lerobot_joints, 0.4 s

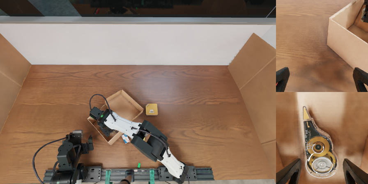R joints 58 129 97 -53 1 13, 243 119 27, 6 6 -100, 70 -72 0, 59. L joints 1 0 8 -45 1 2, 182 262 92, 81 3 -59, 3 -100 -1, 91. Camera 27 -23 881, 48 -3 -87, -1 -100 2
{"right_j1.pos": 58.2, "right_j2.pos": 129.2, "right_j3.pos": 96.6, "right_j4.pos": -53.1, "right_j5.pos": 0.5, "right_j6.pos": 12.6, "right_grip.pos": 65, "left_j1.pos": 1.4, "left_j2.pos": 0.3, "left_j3.pos": 8.1, "left_j4.pos": -44.8, "left_j5.pos": 1.4, "left_j6.pos": 1.5, "left_grip.pos": 100}

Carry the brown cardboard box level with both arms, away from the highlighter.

{"right_j1.pos": 58.2, "right_j2.pos": 128.2, "right_j3.pos": 101.1, "right_j4.pos": -59.2, "right_j5.pos": 0.6, "right_j6.pos": 12.7, "right_grip.pos": 66, "left_j1.pos": 1.4, "left_j2.pos": 0.3, "left_j3.pos": 8.1, "left_j4.pos": -44.8, "left_j5.pos": 1.4, "left_j6.pos": 1.5, "left_grip.pos": 100}
